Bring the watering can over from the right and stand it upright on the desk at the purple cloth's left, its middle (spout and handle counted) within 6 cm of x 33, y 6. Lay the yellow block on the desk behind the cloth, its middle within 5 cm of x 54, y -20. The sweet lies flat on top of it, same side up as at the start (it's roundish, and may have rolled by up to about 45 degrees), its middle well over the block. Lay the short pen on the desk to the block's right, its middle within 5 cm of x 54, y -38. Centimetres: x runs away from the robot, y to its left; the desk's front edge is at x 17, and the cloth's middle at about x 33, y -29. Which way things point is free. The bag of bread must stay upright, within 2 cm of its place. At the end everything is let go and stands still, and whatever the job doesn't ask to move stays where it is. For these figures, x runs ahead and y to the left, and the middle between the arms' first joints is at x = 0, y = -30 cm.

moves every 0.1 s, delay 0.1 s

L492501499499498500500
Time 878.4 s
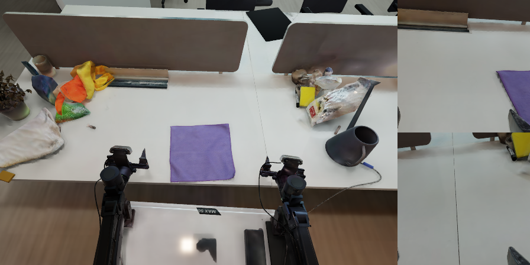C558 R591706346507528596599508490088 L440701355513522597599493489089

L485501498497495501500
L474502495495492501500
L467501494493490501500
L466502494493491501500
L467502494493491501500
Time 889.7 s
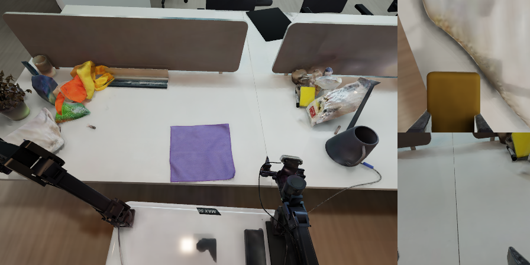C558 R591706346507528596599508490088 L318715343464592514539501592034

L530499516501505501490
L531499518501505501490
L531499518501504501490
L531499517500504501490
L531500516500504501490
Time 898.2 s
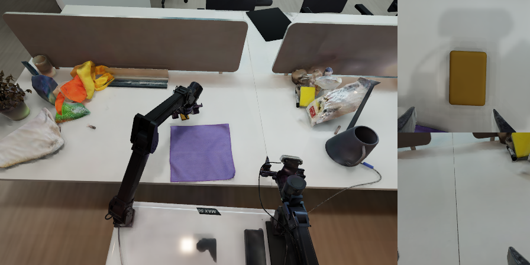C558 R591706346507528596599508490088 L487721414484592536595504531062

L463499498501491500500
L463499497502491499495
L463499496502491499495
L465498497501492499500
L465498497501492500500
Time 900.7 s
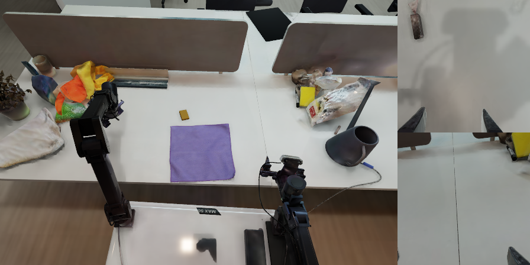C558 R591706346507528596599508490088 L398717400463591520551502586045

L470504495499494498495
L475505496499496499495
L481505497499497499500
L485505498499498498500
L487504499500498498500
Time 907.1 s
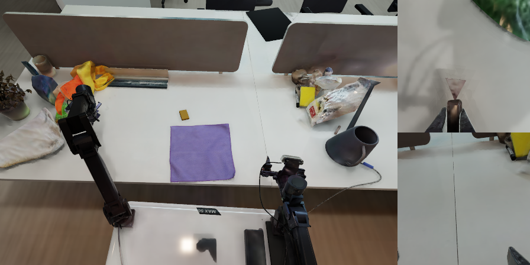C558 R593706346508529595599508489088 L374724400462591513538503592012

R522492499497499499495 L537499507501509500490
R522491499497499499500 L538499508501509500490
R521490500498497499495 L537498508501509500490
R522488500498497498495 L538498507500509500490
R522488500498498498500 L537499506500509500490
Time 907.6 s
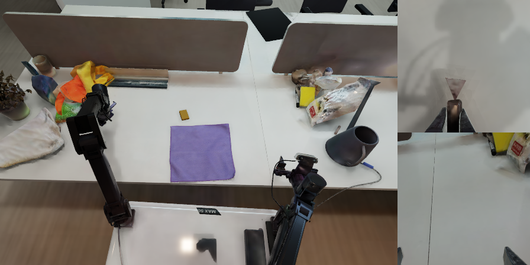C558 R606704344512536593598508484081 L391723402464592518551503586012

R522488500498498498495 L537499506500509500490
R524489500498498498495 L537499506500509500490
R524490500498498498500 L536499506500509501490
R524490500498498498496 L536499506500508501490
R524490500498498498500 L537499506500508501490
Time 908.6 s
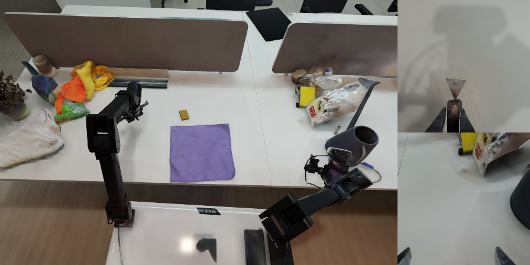C558 R632696343514546588598506481067 L427721407472592529575502567012

R523492499497499500495 L536499505500508501490
R523492499497499500500 L535500505499508501490
R523492499497499500495 L535502505499508501490
R523492499497499500500 L536503504499508501490
R523493499497499501500 L535502504499508501490
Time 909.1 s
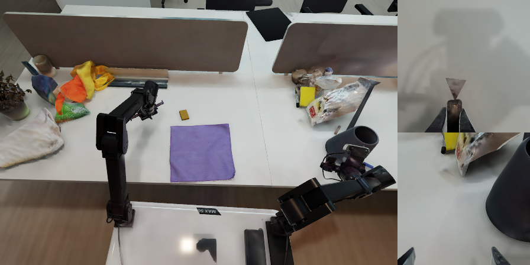C558 R645693342516551585598504480060 L445719410477591533584501555012

R523493498497499501500 L536502504499508502490
R523492498497499501500 L536502504499508502490
R522492499497500501500 L535503504499508501490
R523493499497500501492 L535503504499508501490
R524493498497500501492 L536503505499508501490
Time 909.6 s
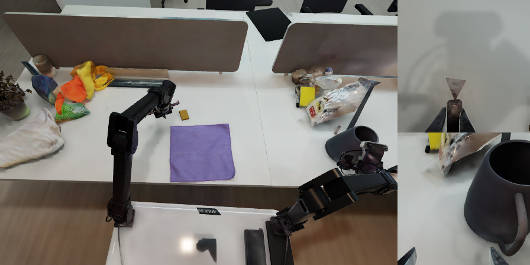C558 R658689341516555582598503479057 L463718413482591537590501543012

R524494497496500501495 L536503504498509501490
R522494497496500501495 L535503503498509502490
R519495498497500501500 L531503502498508501490
R515495498498500501500 L527504502499506501490
R512496498498500501500 L521504501499505501490
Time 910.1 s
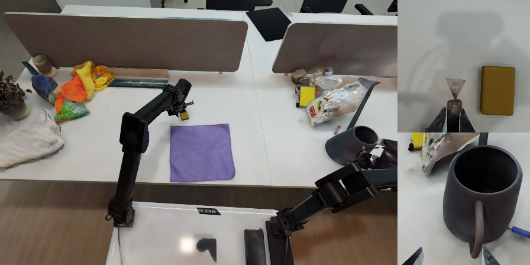C558 R671686340516559579598502478047 L479717415486591539595501530012

R507497498 L514504501499504501490
R505498499 L511504500499503501490
R505498499499500501500 L511504500499503501490
R504498499 L511505500499503501490
R503498499 L510505500499503501490
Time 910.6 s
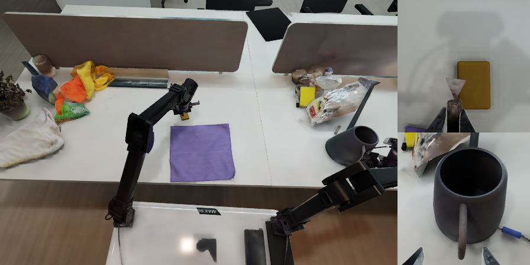C558 R675685340517561577598502478047 L486717416488591540597502525012

R503498499 L509504500
R502498499 L506504499
R501498499499500501500 L506504499499502501490
R502498499 L507504500
R501498499 L506505500
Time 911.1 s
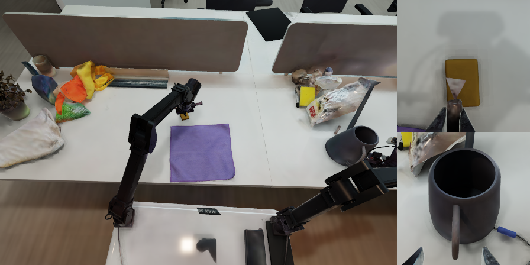C558 R678685339517562577597501478047 L489717416489591540597502522012

L504505498
R498499499 L501505498
R498499499 L500504499
R498499499 L501504499
R498499500 L501504499
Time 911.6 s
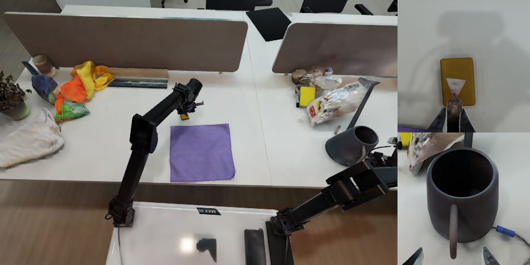C558 R678684339517562576597502477047 L490717416489591540598502522012

L500504499
L500504499
L501504499
L501504499
L500504499
L500504499
L500504499
R500512508494500502500 L500511503
R501526515488501503500 L499518507
R502529514487502503500 L499519508
R505530513489503502500 L499518508
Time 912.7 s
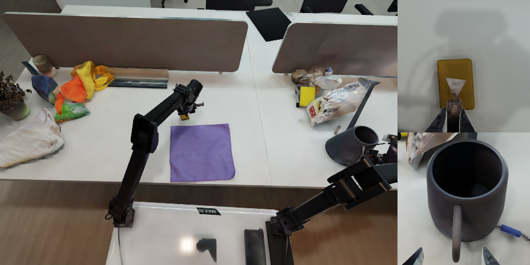C558 R677689343514569571598502479047 L490720417489591539598503521012

R508530515490503501500 L499517510
R507528515492502501500 L500517509
R506522512495502500500 L500515505
R507516509497502499500 L501512504
R507515510 L501511503
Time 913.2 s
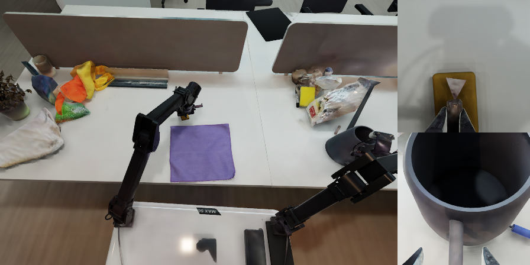C558 R679701350512577563598502478047 L489726421489591539598503522012

R505516509 L501512501
R504512505 L501510500
R503507503 L501509500
R502504502 L500507500
R502504501 L500507499
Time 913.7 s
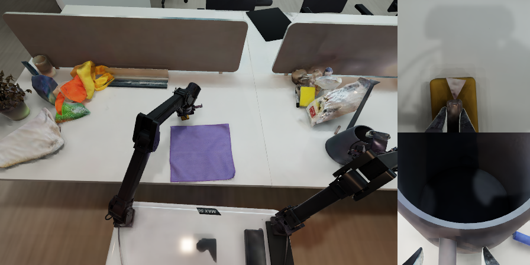C558 R680705352513578562597502477047 L489728421489591540598502522012

R501503501500501500460 L501506499499501500525
R501503501500501500460 L501505499499500500525
R501503500500501500468 L501504500499500500518
R500502501500500500488 L500505500
R500502500 L500506499
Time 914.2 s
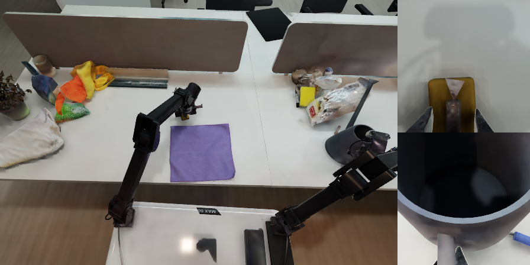C558 R680706353513577562597502476005 L489728421489591540598502521034

R500502500 L500506498
R500502500 L500505498
R500492500 L501499496
R500482500501500500496 L501493494
R501468501502500500496 L502485492
R502455503504500498496 L503477492
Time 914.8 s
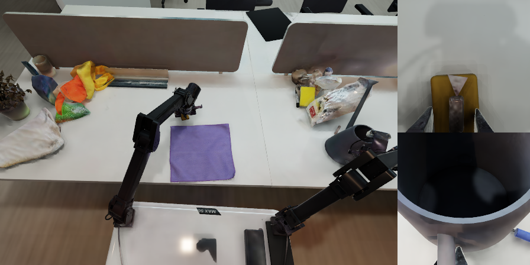C558 R679704352512579560597504476004 L489728420489592538598503521034

R503451504506500496496 L504475491
R501452504506499497496 L503478491
R500459505506498498496 L502483493
R499465505506498498496 L501486494
R498478505506498499496 L500492496
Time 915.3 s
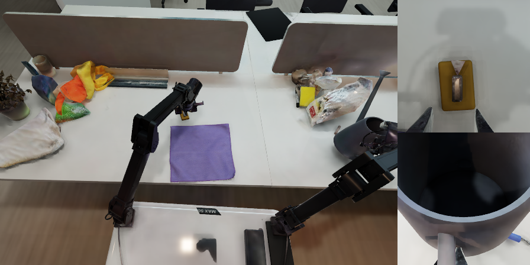C558 R681687352514578561597503475004 L490718417490592538598503520034

R499485505505498499496 L500496498
R500488506505498498496
R501487506505498497496
R501488507505498497496
R501488507505498497496
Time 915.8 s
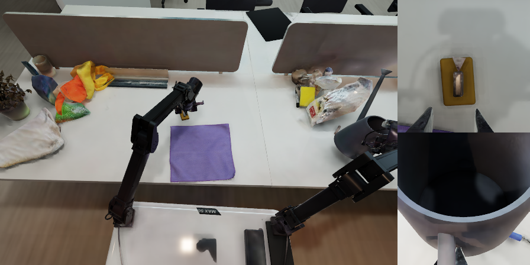C558 R680686351513578562597504474004 L490717416489592538598503521034

R501488507505498497496
R502488507505498497496
R501488507505498497496
R501489506505498498496
R501490505504499498496
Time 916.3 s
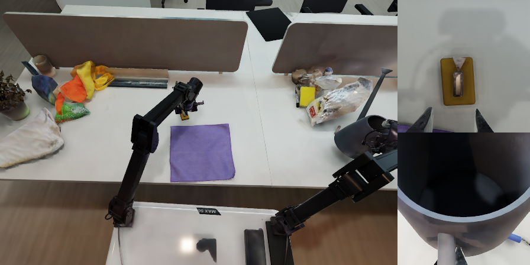C558 R680686352513577562597504475004 L490716416489592538598503521034

R501490505504499498496
R501490504504499498496
R501490504504499497496
R501490504504499497496
R501490505503498498496
R501491504503498498496
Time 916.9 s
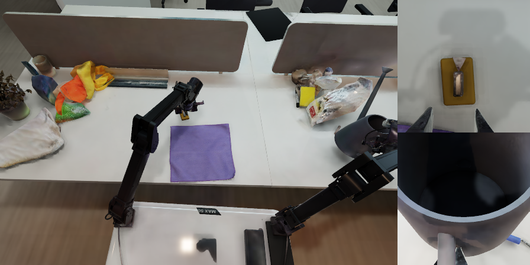C558 R680685352514577563597503475004 L490716416489592538598503521034

R501492504503499498496
R500494504503499499496
R501494504503499499496
R501494504503499499496
R500494504503499499496
R500494504503499499496
R501494504503499498496
R501494504503499498496
R501493504503499498496
R501493504503498498496
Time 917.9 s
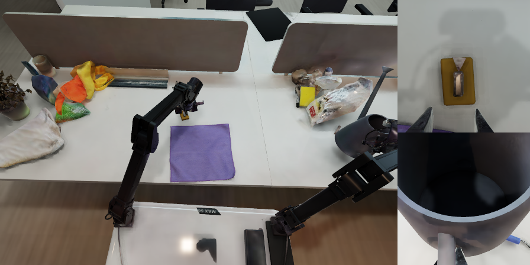C558 R680685352514576563597503475004 L490716416489592538598503521034

R501493504503498498496
R486491502503497499496 L491498493502498500500
R471489500503495499496 L481497486503497501500
R470488501503494498496 L482495490504497500500
R469487502504493498496 L480495490505496500500
R466489500504493498496 L473497485505494501500
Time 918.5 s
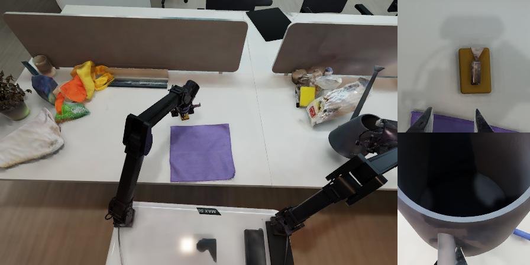C558 R671683351511576563598503479004 L485714411487591541597503523034

R463490500503492499496 L470496482505493501500
R461489501504492499496 L471495483506494501500
R461490501504492499496 L470495482505494501500
R462490501503492500496 L470496482505494501500
R462491503503491500496 L470496482505494502500
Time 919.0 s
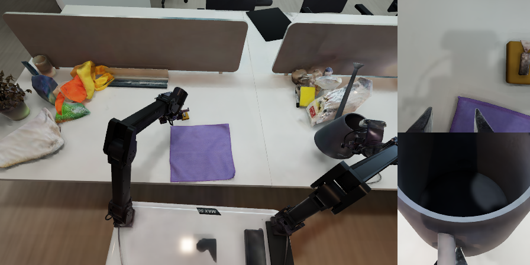C558 R654681350506576565599502488004 L471711401482587545595503533034

R460493503503491500496 L470497481505494502500
R460494503503492500496 L470497482505494502500
R460495505503492500496 L470497481505493502500
R461496506503491500496 L469496481505493502500
R463497505503492500496 L470497481504494502500
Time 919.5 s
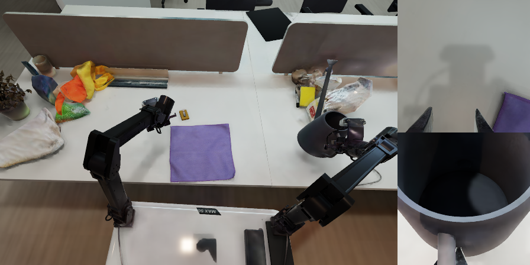C558 R636679350498576565600501501004 L456708391475583550591503542034

R463498506502492501496 L469497481504494503500
R463499508502492500496 L469497480504494503500
R465500508502492500496 L470497480504494503500
R466500508502493500496 L470497480504495503500
R466500510502493499496 L469498480504495503500
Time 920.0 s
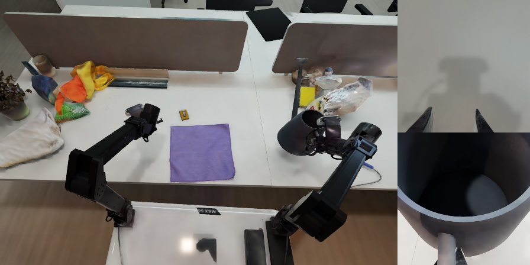C558 R617680353488575565599503516004 L441705381467578553586502551034

R467500511502493499496 L469498480503495503500
R467500511503492499496 L470497480503495504500
R467500511503493499496 L470497480503495504500
R467500511503493499496 L470498480503495504500
R467500512503493499496 L469498480503495504500
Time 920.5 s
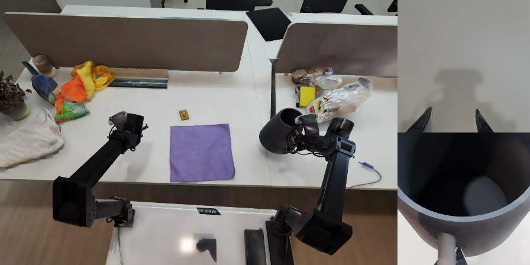C558 R599682356479576562596502530004 L427703371459573554580501559034

R466500512503493499496 L469497479502495504500
R468499511503494499496 L470497480502495504500
R467498511503494500496 L471498480502496504500
R466498511503494499496 L471499480502496503500
R467499511504494499496 L473499481502496503500
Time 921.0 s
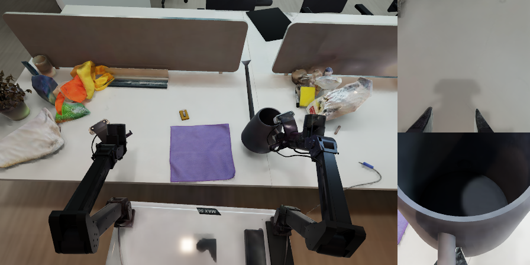C558 R581684359471576558590503543004 L411700360449567554573501568034

R467499510504494500496 L473499481502497503500
R466499510503494500496 L472498481502497503500
R466498511504495500496 L472497482502497503500
R465498510504495500496 L473498483502497503500
R465496510505495500496 L472498482502497503500
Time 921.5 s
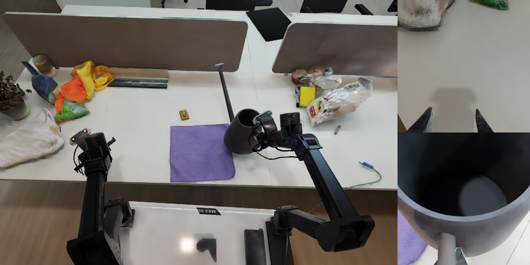C558 R564687360463577552584503555004 L396697349440562551566501575034

R465497510504495500496 L473498483502498503500
R465495509505495500496 L472497483502498504500
R464494510506495500496 L472496483502498504500
R464493509506495501496 L472496484502498504500
R463493509505495501496 L475497487502499503500
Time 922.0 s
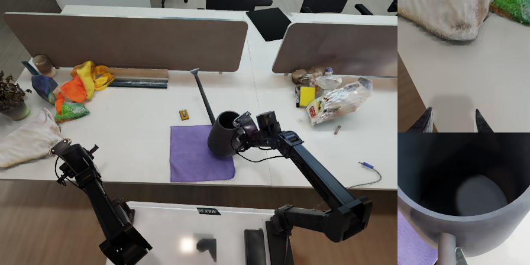C558 R546690360457577547576502565004 L382695339432556547558501582034

R462493508505496501496 L478497489502500503500
R462493507506496501496 L480497490502500503500
R463493506506496502496 L486498494
R462492507505496502496 L491500498501501502500
R462492507505496502496 L493500500
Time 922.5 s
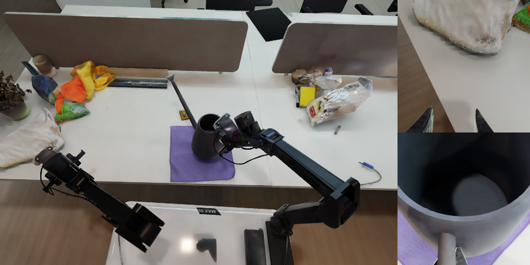C558 R529691359453578541568502574004 L373694332428553545554501584034

R461493506506496502496 L495501501
R460493505506496502496 L497501502
R461492505505496503496 L498500503
R461492505505495503496 L499501503
R460492506505495503496 L499501504
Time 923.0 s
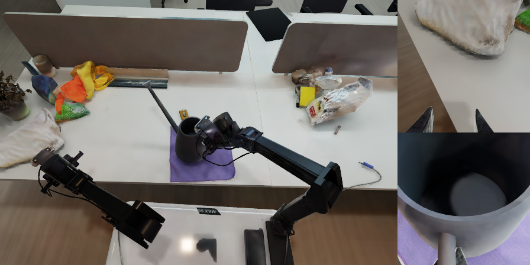C558 R511693357448578535559502581004 L371694331428552545553501585034

R459492505505495503496 L499500504
R459492504505496503496 L499500503
R459492504505496503496 L499501503
R460493504505496503496 L499501503
R460493504505495503496 L499501503
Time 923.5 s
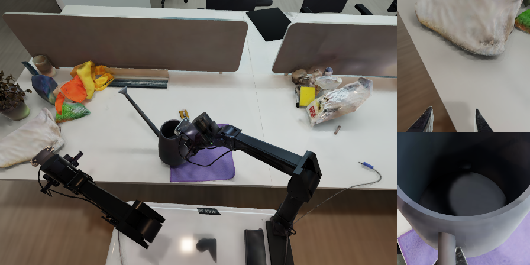C558 R493695356444578529549502587004 L371694331428552545553501585034

R459493504505495503496 L499501503
R459493503504495503496 L499501503
R460494501504495503496 L499501503
R459494500504494502496 L499501503
R460494500504494502496
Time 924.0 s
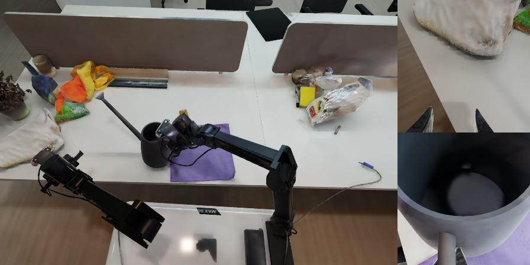C558 R475696355441577524540502591004 L371694332428552546554501584034

R462500500503495503496
R467504500503496503496
R472505502503497502496
R476501503504498503496
R482499504504500504496
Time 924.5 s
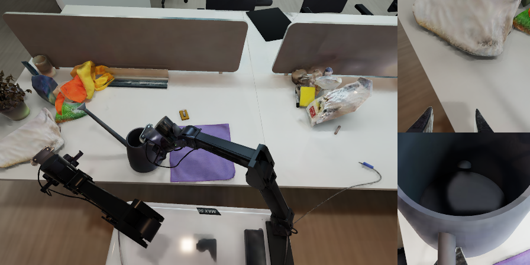C558 R461702353440578518532503595004 L371694332428552546554501584034

R487499504504501504496
R489501505504501503496
R491502505503501502496
R493503505503502502496
R496504504503502501496
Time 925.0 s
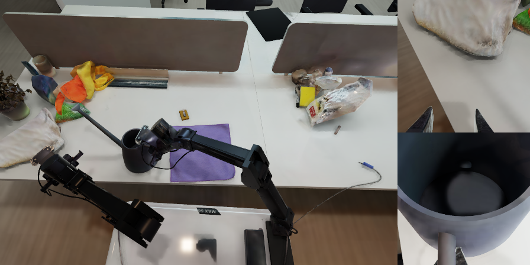C558 R456704353438576518531502595004 L371694332428552546555501584034

R497506504503502501496
R498508504
R499507504
R500506503
R501505503
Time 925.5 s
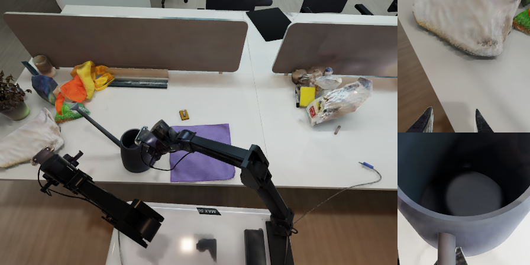C558 R455705354436574519531502595004 L371694332428552546555501584034

R501505503
R501505503
R501505503501502498496
R501505503
R502505503501502498496
R502505503502502498496
R502505503502502498496
R502505503
R502505503
R502505503
R502505503
R502505503501502498540
R501505502501501498540
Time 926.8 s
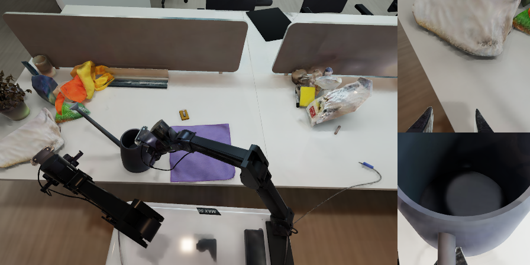C558 R455705354436574520531502595009 L371694332428552546555501584034

R502504502501501498530
R502502502501501499510
R501501502
hold
hold
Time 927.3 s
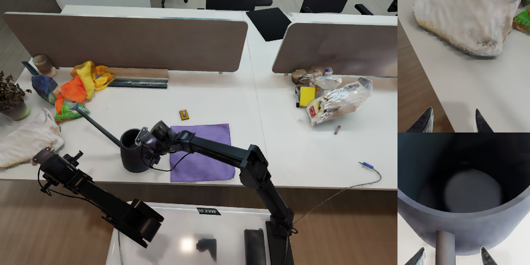C558 R455706354437575520531501595044 L371694332428552546555501584034

hold
R508492499
R514483496
R524469494
R529458493
R532461493
R531468493
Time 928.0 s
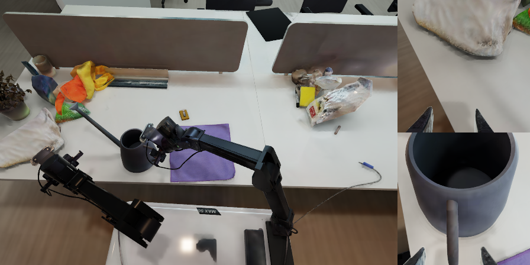C558 R463694352436574522532500595044 L371694332428552546555501584034

R535484498499504498500
R539495502499506499500
R538499505499507499500
R536499508500508501500
R536501509501510502500
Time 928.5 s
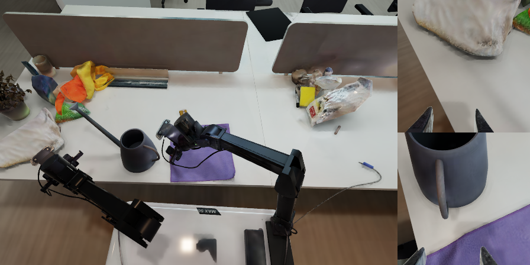C558 R480689350439575525538500593044 L371694332428552546555501584034

R536503509501510501500
R536503510501510501500
R537503510501510501500
R536503510501510501500
R536503510500509501500
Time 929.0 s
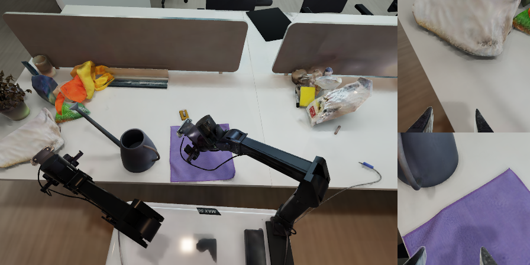C558 R498691353443574534551500586044 L371694332428552546555501584034

R537503510500509501500
R536504509500509501500
R536505508501510501500
R536505508501510501500
R536504509501509501500
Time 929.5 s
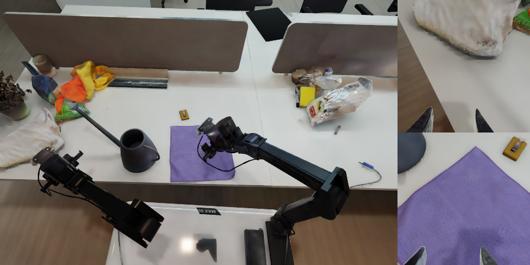C558 R515693356448574543563500578044 L371694332428552546555501584034

R537504509500509501500
R537505509500509501500
R535505508500508501500
R535506507500508500500
R536506507501508500500
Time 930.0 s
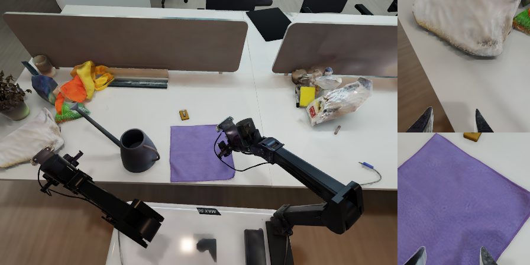C558 R533695360455573551575500566044 L371694332428552546555501584034

R536505507501508500500
R535505508501508501500
R535506508500508501500
R535506507500508500500
R535506506501507500500
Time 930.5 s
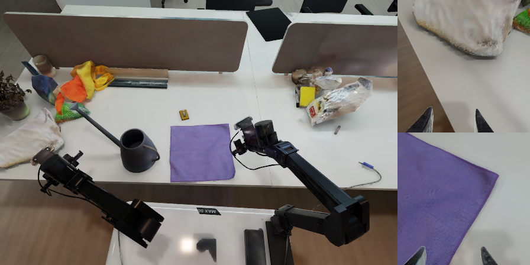C558 R551698363463572558584500554044 L371694332428552546555501584034

R536506507501507500500
R535506507500507501500
R535505507500508501500
R535506507501508500500
R535506507501507500500
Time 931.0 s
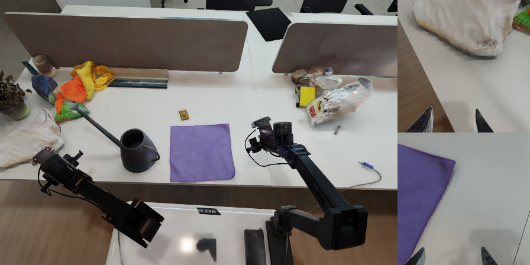C558 R569700366471572563591501541044 L371694332428552546555501584034

R535506507501507500500
R535506507500507501500
R534507507500507501500
R535507507500507500500
R535506507501507500500
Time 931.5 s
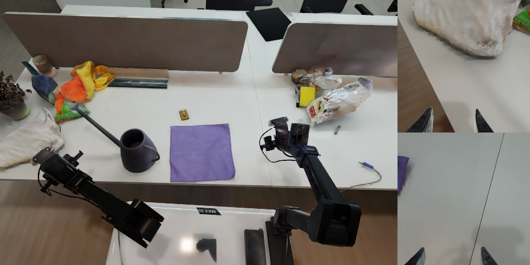C558 R587703369480571568596501527044 L371694332428552546555501584034

R535506507501507500500
R535506507501507501500
R535506508500508501500
R535504508501508500500
R535504509501507500500
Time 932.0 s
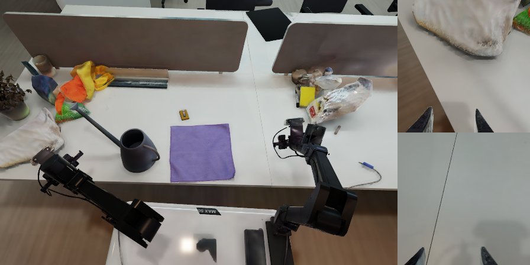C558 R605706372490571570599501513044 L371694332428552546555501584034

R536505509501507500500
R535504508501507500500
R535504508502508500500
R536504508502508500500
R536504508501508500500
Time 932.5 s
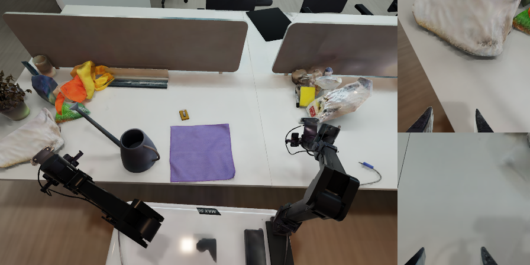C558 R622709375500570571600501499044 L371694332428552546555501584034

R537504509501508501500
R537505508501508501500
R536505507501508500500
R536505508501509500500
R538505508501509500500
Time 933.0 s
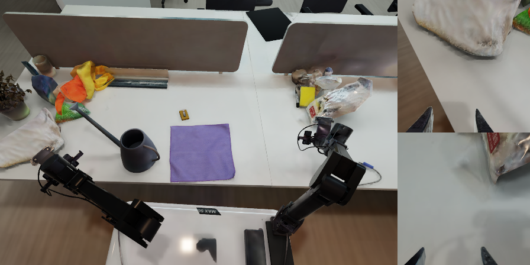C558 R639712378510570571599500486044 L371694332428552546555501584034

R538505507501510500500
R538506506501510500500
R538506507500509500500
R539505506500509500500
R538505506501510501500
